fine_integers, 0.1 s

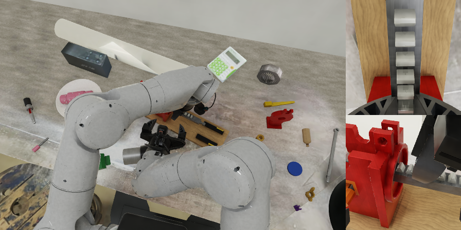R 397 62 134, 85 1 -52, 1 -100 -1, 89. L 482 41 111, 7 24 -97, -96 28 0, 20. Camera 105 -29 965, 38 9 -92, 23 -97 0
39658,6208,13356,-27302,-47,-15314,8923,48213,4144,11121,-17550,23499,2201,1990

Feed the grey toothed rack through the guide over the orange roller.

39663,6214,13374,-27305,-38,-15309,8923,48195,4149,11119,-17544,23473,2199,0
